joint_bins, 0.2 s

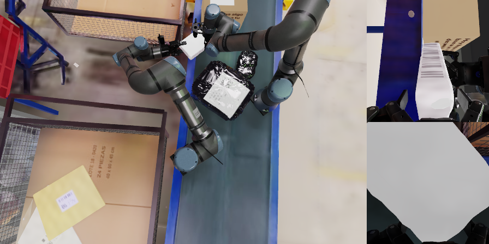R joints -68 -109 -118 -43 90 -28, 518 -236 407, 0 0 -100, 77 -63 0, 88. L joints -94 -154 -63 -144 20 90, 574 -120 417, -41 -91 1, 1 0 100, 87. Camera 14 310 1662, 14 -10 -99, -59 -81 0

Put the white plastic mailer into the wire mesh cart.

128 128 128 128 128 128 255 128 128 128 128 128 128 139
